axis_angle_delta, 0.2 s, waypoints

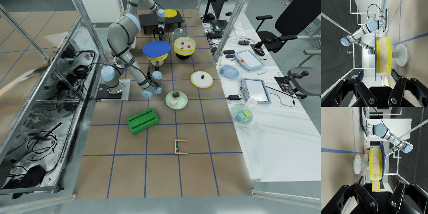R 399 -168 132, 0 100 0, 0 0 100, 88. L 432 181 161, -6 -100 1, -1 -1 -100, 88. Camera 424 -1125 998, 0 49 -87, 100 -1 -1

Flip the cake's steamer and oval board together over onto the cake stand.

left position: -3.8 -0.5 -3.2; rotation: 0.23 -0.12 0.96 4.3
